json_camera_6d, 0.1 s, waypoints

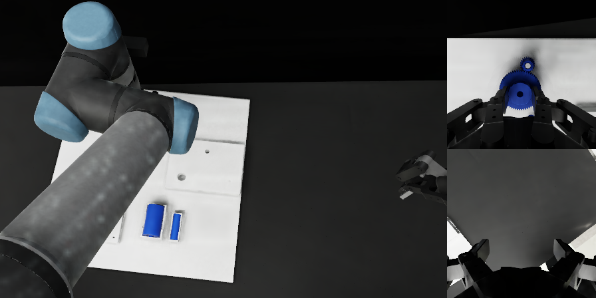R 271 82 545, 2 34 94, 77 59 -24, 85. L -190 -75 887, 0 36 93, 99 10 -4, 31. Camera 848, 0 -36 -93
{"right": {"position": [0.271, 0.082, 0.545], "rotation": [0.639, -0.727, 0.249, 0.769, 0.594, -0.237], "gripper": 0.085}, "left": {"position": [-0.190, -0.075, 0.887], "rotation": [0.109, -0.928, 0.355, 0.994, 0.101, -0.041], "gripper": 0.031}}

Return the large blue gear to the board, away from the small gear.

{"right": {"position": [0.271, 0.082, 0.545], "rotation": [0.639, -0.727, 0.249, 0.769, 0.594, -0.237], "gripper": 0.085}, "left": {"position": [-0.190, -0.081, 0.875], "rotation": [0.107, -0.929, 0.354, 0.994, 0.099, -0.040], "gripper": 0.000}}
